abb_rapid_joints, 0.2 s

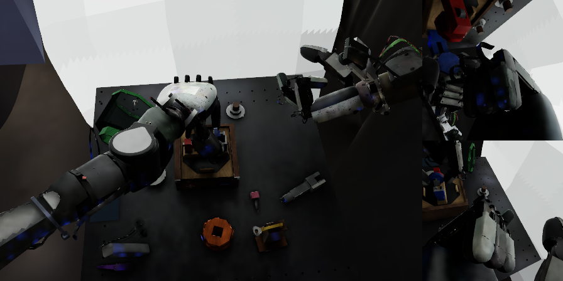R joints -23 -82 125 74 -79 70, 614 -172 154, 89 22 -41, 43 -71 55, 45, tips 39 106 68, 42 36 74, 23 74 2, 36 73 -13, 47 71 -29. L joints 15 -75 69 76 26 -39, 507 -8 104, -9 -71 -70, 100 -7 -5, 25, tips 34 -96 76, 32 -43 79, 25 -73 17, 41 -70 5, 56 -67 -8. Camera 160 47 690, 50 -6 -86, -13 -99 0
T_ROB_R: MoveAbsJ [-22.6,-81.6,125.3,74.1,-79.2,69.6], vmax, fine, tool0;
T_ROB_R: g_MoveTo 44.7;
T_ROB_R: Set_thumb [39.4,105.7,67.9];
T_ROB_R: Set_index [42.3,35.7,74.3];
T_ROB_R: Set_middle [22.7,74.2,1.9];
T_ROB_R: Set_ring [35.9,73.0,-12.9];
T_ROB_R: Set_little [47.2,70.9,-29.1];
T_ROB_L: MoveAbsJ [14.9,-75.1,69.1,76.4,25.8,-39.3], vmax, fine, tool0;
T_ROB_L: g_MoveTo 24.5;
T_ROB_L: Set_thumb [34.3,-96.1,76.1];
T_ROB_L: Set_index [32.2,-43.2,78.6];
T_ROB_L: Set_middle [25.5,-73.2,16.8];
T_ROB_L: Set_ring [40.7,-69.8,4.8];
T_ROB_L: Set_little [56.3,-66.6,-7.7];

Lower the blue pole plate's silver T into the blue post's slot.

T_ROB_R: g_MoveTo 50.1;
T_ROB_R: Set_thumb [39.5,105.2,67.9];
T_ROB_L: MoveAbsJ [15.8,-75.0,68.7,81.2,25.8,-42.9], vmax, fine, tool0;
T_ROB_L: g_MoveTo 0.0;
T_ROB_L: Set_thumb [34.4,-96.9,76.3];
T_ROB_L: Set_index [32.2,-42.9,78.7];
